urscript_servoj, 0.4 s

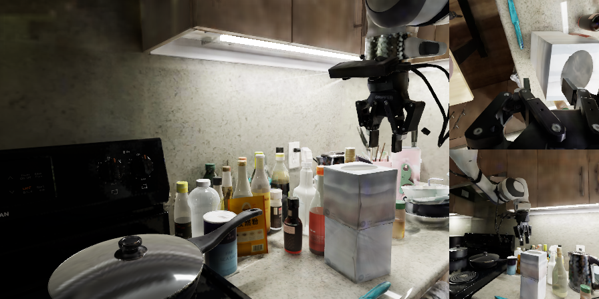R joints -22 -23 7 -133 -2 116 89, 437 -130 320, 5 -10 -99, 97 -22 7, 50. Camera 140 489 396, 81 -57 -13, -58 -82 -3
servoj([-0.3908, -0.3962, 0.1220, -2.3295, -0.0295, 2.0281, 1.5552])
rq_move(110)

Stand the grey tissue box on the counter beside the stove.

servoj([-0.3982, -0.2273, 0.0768, -2.2162, 0.0286, 2.0321, 1.4824])
